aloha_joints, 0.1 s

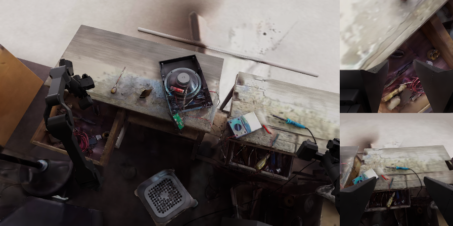R joints -1 69 75 -44 0 1, 354 -403 300, 79 0 -62, -1 -100 -1, 86. L joints 33 124 100 -64 10 75, 368 605 53, 12 -14 -98, -67 -74 3, 45. Camera -11 41 1062, 39 12 -91, 31 -95 0
[0.582, 2.165, 1.739, -1.126, 0.179, 1.309, 0.52, -0.010, 1.211, 1.306, -0.760, -0.005, 0.011, 1.00]

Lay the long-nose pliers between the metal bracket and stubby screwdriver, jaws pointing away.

[0.748, 2.181, 1.739, -1.179, 0.236, 1.855, 0.53, -0.010, 1.211, 1.306, -0.760, -0.005, 0.011, 1.00]
